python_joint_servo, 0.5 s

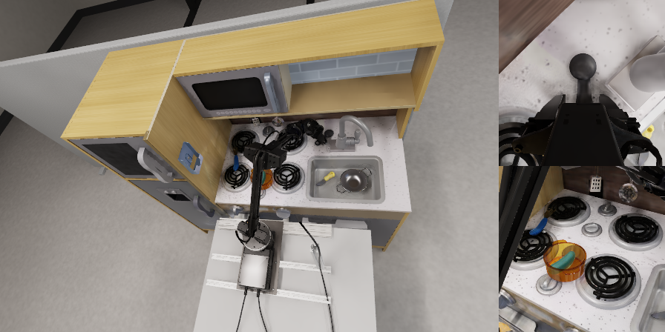R joints -19 38 -5 -13 37 34, 420 -173 86, 28 -26 -92, -69 -72 -1, 42. Camera -198 -251 988, 45 32 -83, 16 -95 -28
arm.servo_j([-0.331, 0.669, -0.081, -0.221, 0.641, 0.587])
arm.gripper.move(0.042)

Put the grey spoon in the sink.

arm.servo_j([-0.340, 0.687, -0.081, -0.229, 0.613, 0.592])
arm.gripper.move(0.000)
